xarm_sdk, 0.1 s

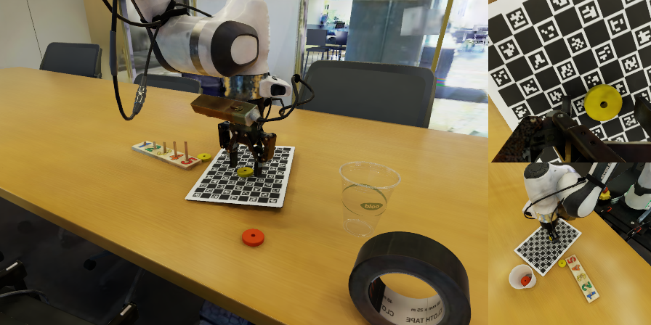R 588 -126 25, 1 0 -100, 25 97 0, 66. Camera -9 -370 352, 83 35 -43, 39 -92 1
arm.set_servo_cartesian([588.3, -125.9, 25.4, -179.9, 0.4, 165.3])
arm.set_gripper_position(641)

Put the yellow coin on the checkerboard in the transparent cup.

arm.set_servo_cartesian([588.6, -124.8, 25.4, -179.7, -0.3, 165.3])
arm.set_gripper_position(246)
